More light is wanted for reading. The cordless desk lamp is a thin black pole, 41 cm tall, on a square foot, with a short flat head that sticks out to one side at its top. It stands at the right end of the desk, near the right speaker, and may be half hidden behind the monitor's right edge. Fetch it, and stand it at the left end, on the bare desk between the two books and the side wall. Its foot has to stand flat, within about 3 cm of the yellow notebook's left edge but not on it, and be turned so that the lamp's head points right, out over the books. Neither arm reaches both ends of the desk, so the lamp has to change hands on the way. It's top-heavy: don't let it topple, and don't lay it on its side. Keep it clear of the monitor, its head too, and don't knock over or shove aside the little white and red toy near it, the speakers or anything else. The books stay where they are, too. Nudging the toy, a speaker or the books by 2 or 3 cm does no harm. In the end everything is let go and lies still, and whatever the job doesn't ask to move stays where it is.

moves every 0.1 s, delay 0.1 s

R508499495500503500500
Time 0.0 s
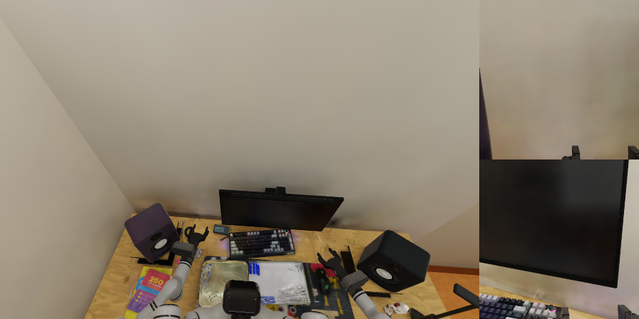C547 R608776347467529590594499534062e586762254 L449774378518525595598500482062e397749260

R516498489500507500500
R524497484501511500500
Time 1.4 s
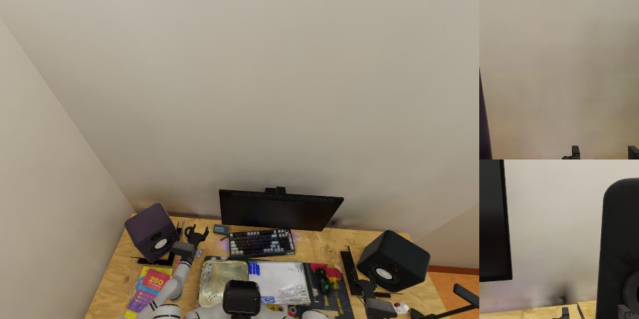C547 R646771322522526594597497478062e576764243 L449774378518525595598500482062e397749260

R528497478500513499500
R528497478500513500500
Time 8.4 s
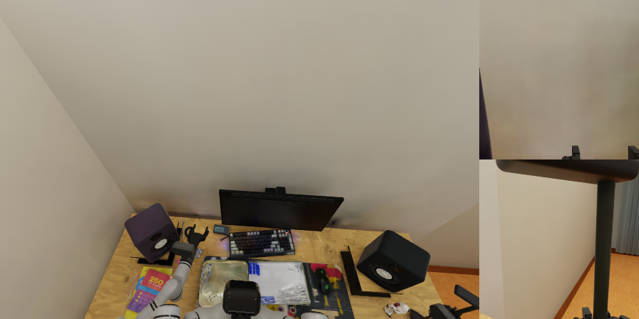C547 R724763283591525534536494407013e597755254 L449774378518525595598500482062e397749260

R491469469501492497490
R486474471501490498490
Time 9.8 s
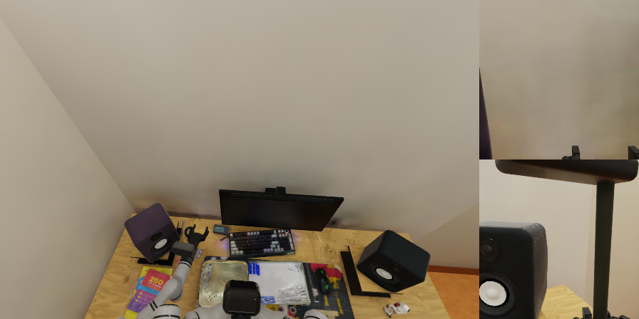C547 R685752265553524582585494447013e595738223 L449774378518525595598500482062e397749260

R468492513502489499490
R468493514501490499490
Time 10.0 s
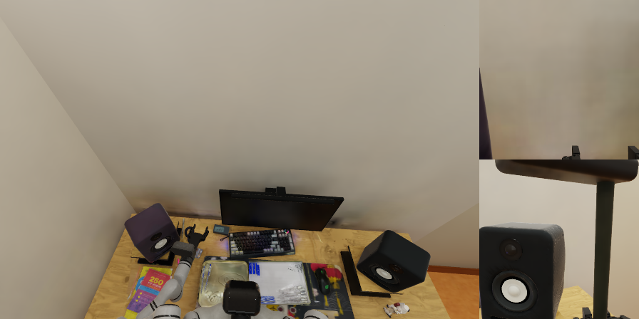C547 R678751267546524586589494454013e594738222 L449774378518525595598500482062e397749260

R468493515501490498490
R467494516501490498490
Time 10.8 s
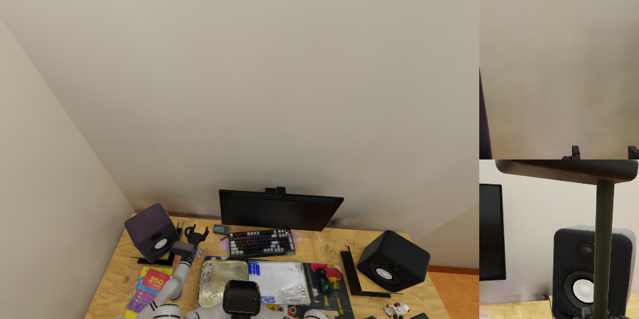C547 R651750279520524595598494481013e589744222 L449774378518525595598500482062e397749260

R469496521502491499490
R470495520501491499490
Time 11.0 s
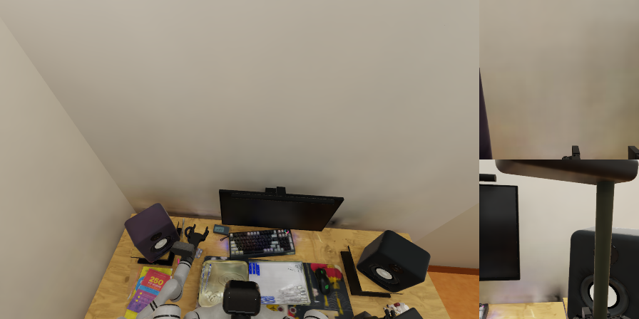C547 R644750283514523596599494487013e587746223 L449774378518525595598500482062e397749260

R470494520501491499490e489506499 L501500499500501500500
R469495521502491499490e488506498 L503499498500502500500
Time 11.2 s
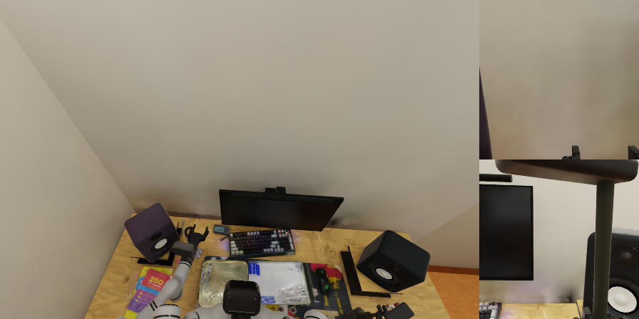C547 R638750287508524597600494494013e585748224 L449774378518525595598500481062e397749260

R471495520502492499490 L504499497500503500500
R471495520502492499490 L505499496500504500500
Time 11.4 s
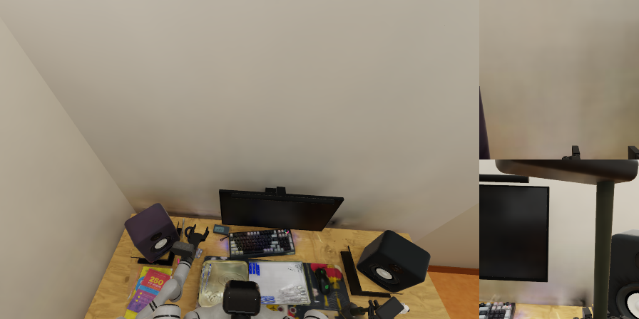C547 R631750291502524597600494500013e583749224 L449774377520525595598500480062e397749260

R470495521502491499490 L505498495500505501500
R469495521502491500490 L506498495501505501500
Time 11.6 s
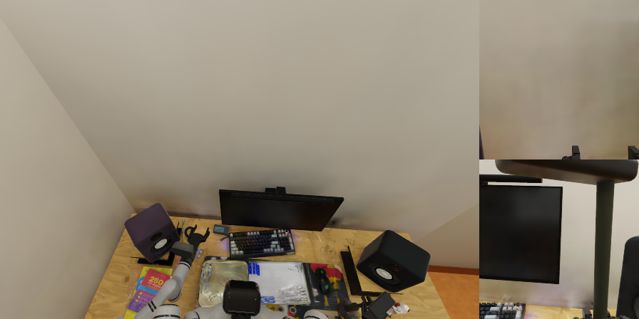C547 R625750295496523597600494506013e582751225 L451774376523525594597500477062e396748259

R469495521501492500490e492505501 L507498495501506500500
R469495521501492499490e492504500 L506499495500506501500
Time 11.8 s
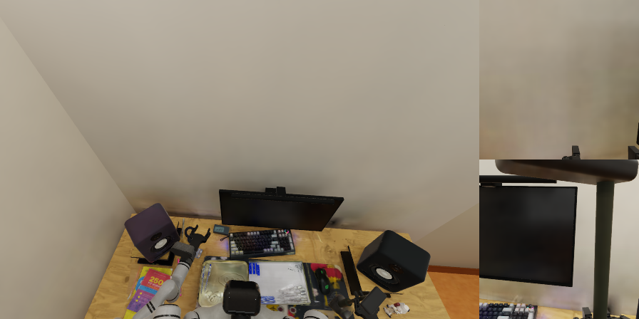C547 R619750299490523597599494512013e580752226 L452773375526524593596501473062e395746259

R472495520502492499490 L506499495500506502500
R472495521502492500490 L508498494500507501500
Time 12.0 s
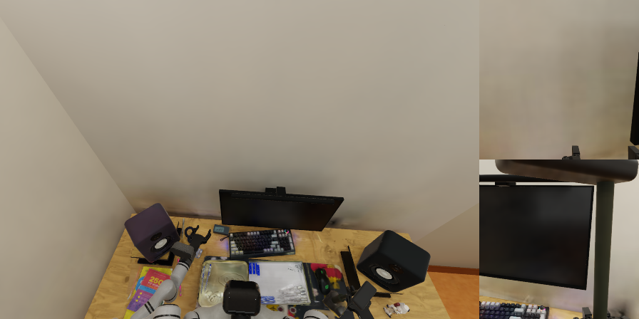C547 R612750303484524596598494518013e579753226 L454773374530525592595501469062e393744258

R470494522502492500490 L508497494501507500500
R470494521502491500490 L506499494500506501500
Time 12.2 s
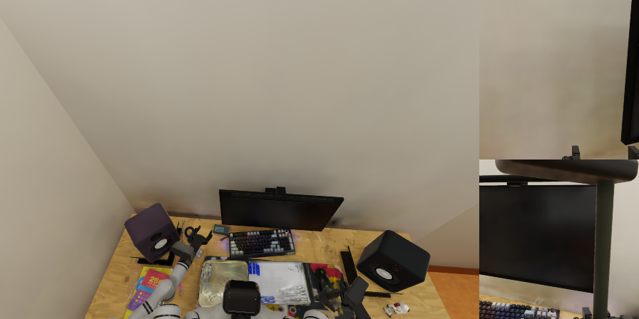C547 R606750307479524595597494523013e578755227 L456772373535524591593502464062e392743258

R470495521502491500490 L506499494500506501500
R470495521502492500490e497504504 L508498494501506500500
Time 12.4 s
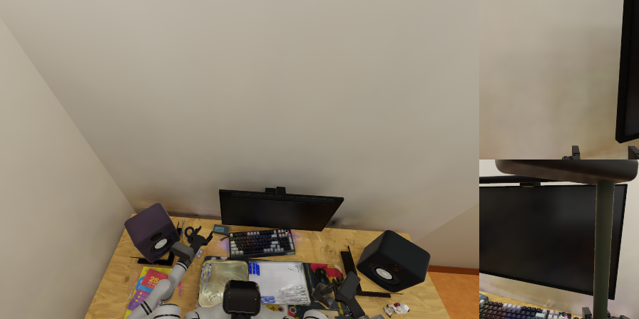C547 R600749311473524593595494529013e578756229 L457772372539524589592502460062e392742258

R470495521502492500490e497504504 L507499494501506501500
R470495520502492500490 L507499494500506501500
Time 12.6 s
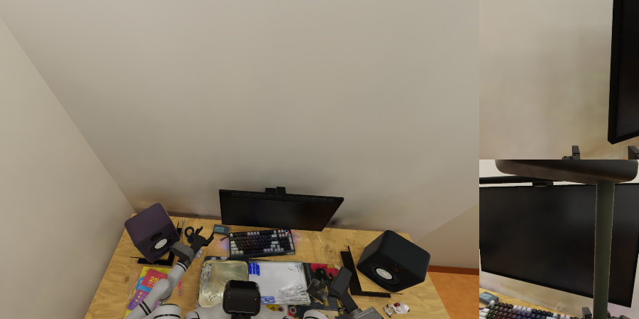C547 R593749315467524591593494535013e577757230 L459771371543524587590503456062e391741257

R470495521502492500490 L507498494500506501500
R470495521502492500490 L507499494500507500500
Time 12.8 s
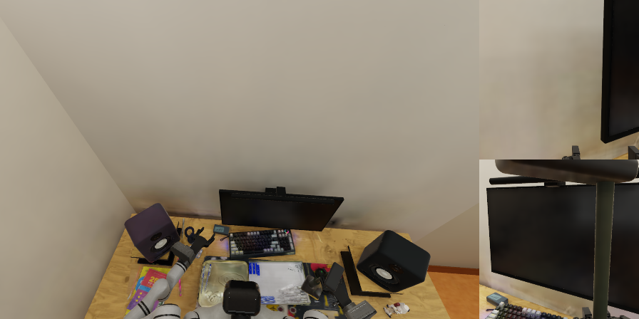C547 R587749318462523589591494541013e577758232 L461771370546524586588503452062e390740257

R470495520502491500490 L507499495500507500500
R470495520501491500490 L507499494500506501500
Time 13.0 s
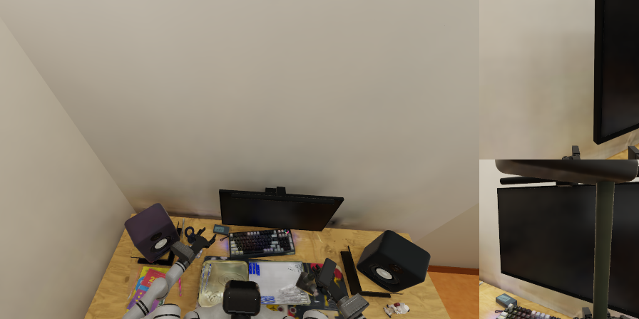C547 R581749322456523587589494546013e577759234 L462771369550524583585503447062e390739257

R469496520501492500490 L508498494501506501500
R469496520502492500490 L508498494501506501500
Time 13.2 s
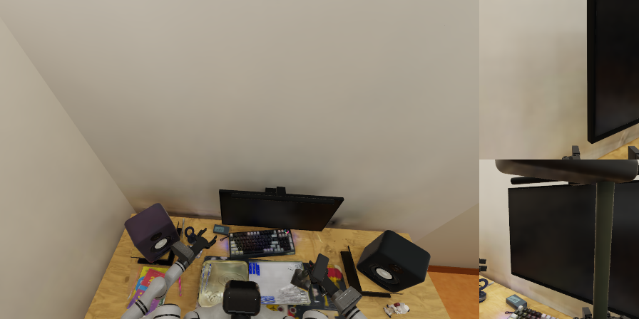C547 R574749326451524584585494552013e578761237 L464770367554524581583504444062e389738257

R469495519502491500490 L507499494501506501500
R469495519502491500490e506502510 L507498495501507500500
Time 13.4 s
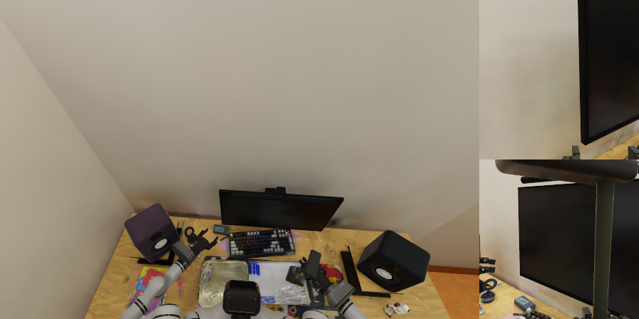C547 R568749329446524581582494557013e578762240 L466770366557523579580505440062e389738257

R468495519502491500490e506502510 L507498495500507500500
R469496518501492500490 L509498494500507500500
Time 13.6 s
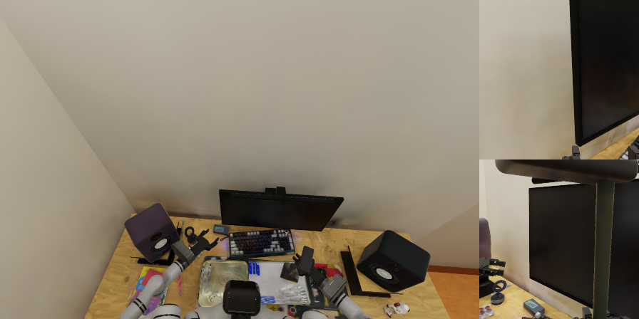C547 R561749333441523577578494562013e579762243 L467770365561523576577505437062e389737258

R469495518501492500490 L508498494501506501500
R468495518502491501490 L507498494501506501500
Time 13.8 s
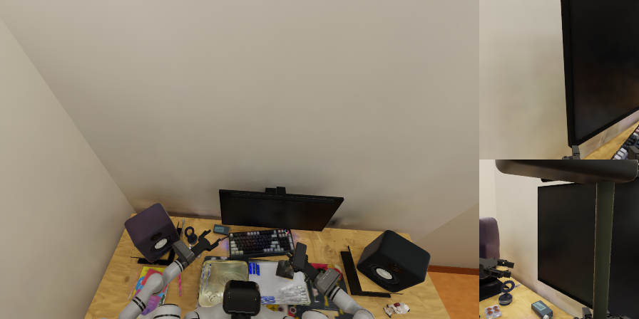C547 R555749336436524573574494566013e580763246 L469769364564523573574505433062e389737259

R467494518502491501490 L507498494501507501500
R467494517502491501490e507501518 L508498494500507500500
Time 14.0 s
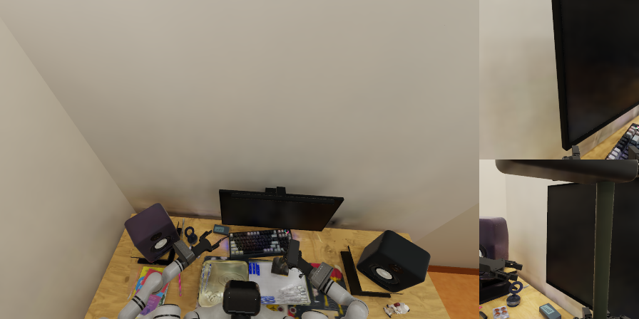C547 R548749340432524569570494571013e581764250 L470769363568523570571506430062e388737259

R467494517502491500490e508500517 L508498494500506500500
R469496516501492500490 L508497495501506500500
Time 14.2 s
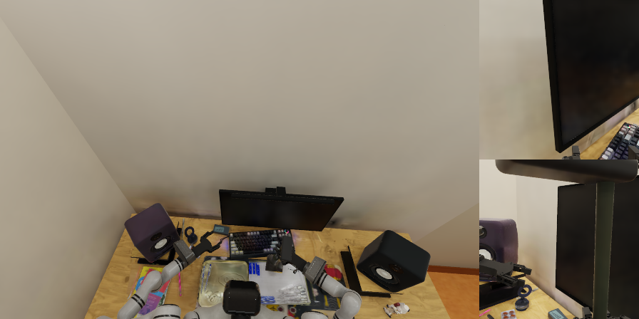C547 R541749343427523564565494576013e582764254 L472769361571523567567506426062e388736260

R468495516502492501490 L507497495501506501500
R467494516502492501490 L508497494501506500500
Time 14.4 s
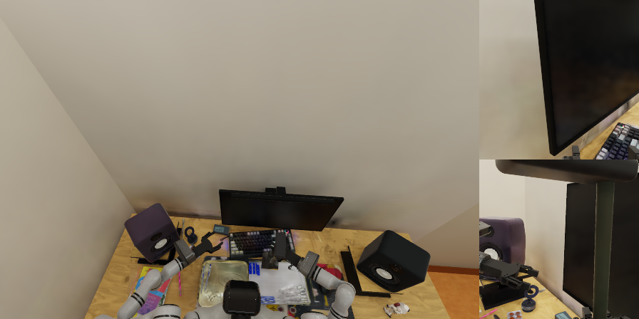C547 R534749346424524560561494579013e583764259 L474768360573523564564507424062e388736261

R466494517502492501490e505498525 L508498494501507500500
R466494516501492501490e506497525 L508498494500507500500
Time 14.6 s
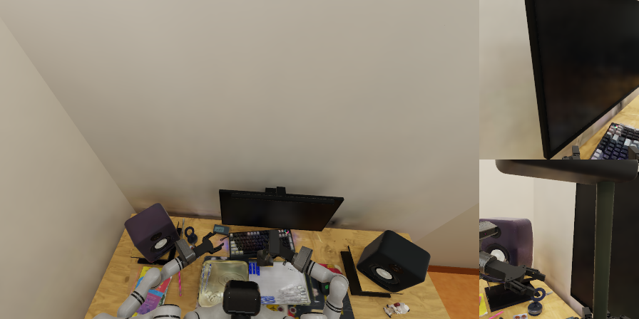C547 R527749349420523556556494583013e583764264 L475768359576523561561507421062e388736263

R468494516501492501490 L508497494501506500500
R468493517502492501490 L507498495501506500500
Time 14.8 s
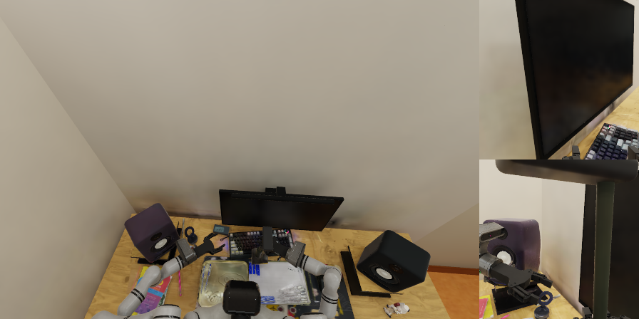C547 R521750351417524551551494586013e583764270 L477767358579523557557508418062e387736264

R467493516502493501490 L508498495500507500500
R467493515502493501490 L508496495501507500500
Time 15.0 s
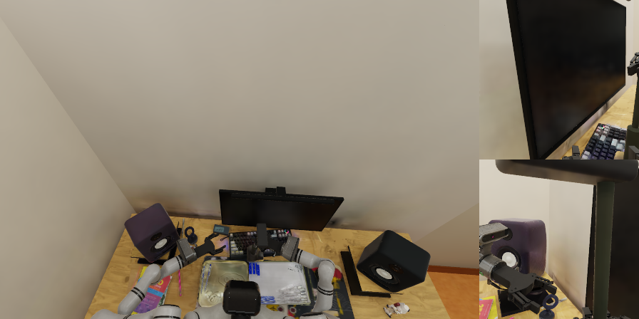C547 R514750355415524546546494588013e583763276 L479767357582522553553508416062e387736266

R479493509501496501490e504494515 L505497496501504500500
R482492509501497501490e506493513 L504499497500503500500
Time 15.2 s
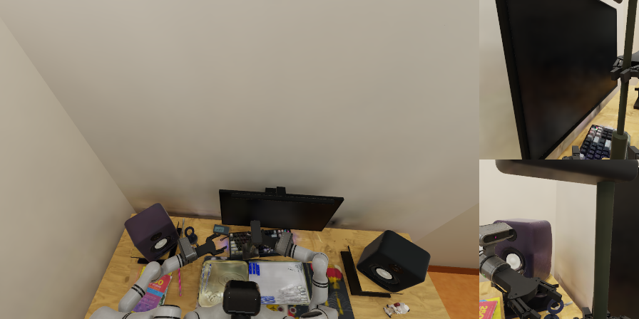C547 R508749357413524543542494590013e582762280 L480767356584522550549509414062e387736267

R482493510502496501490 L504499497500503500500
R481493510502496501490 L504499497500503500500
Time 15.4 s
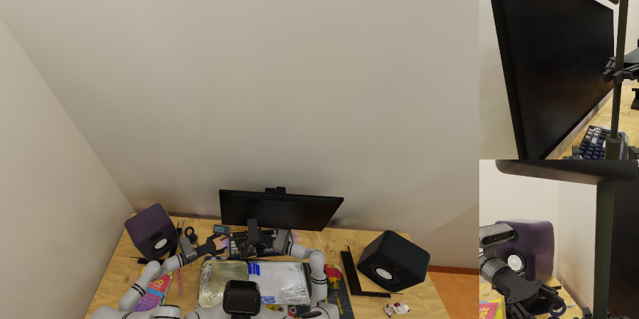C547 R505749359412524541540494591013e583761283 L481766355585522548548509413062e387736268

R487493507 L503500497
R489493505501498501490 L502500498500502500500
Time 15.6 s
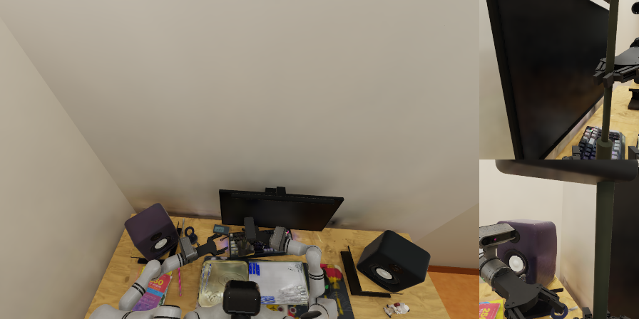C547 R502749360411524539538493592013e582760286 L482766355585522547546509412062e387736269

R489494506 L502500498
R489494505501498502490e504495506 L502499498500502500500
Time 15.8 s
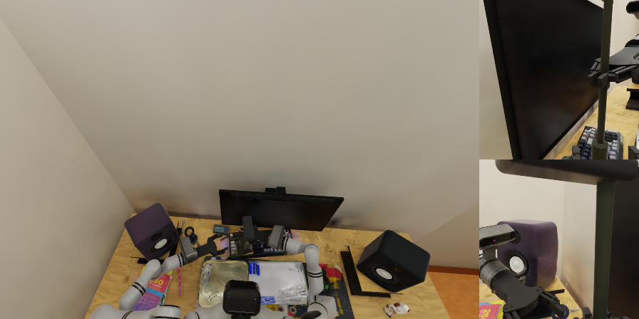C547 R500749361411524538537494593013e581760288 L482766354586522546545509411062e387736269

R491494504e506495505 L502499498
R494493504
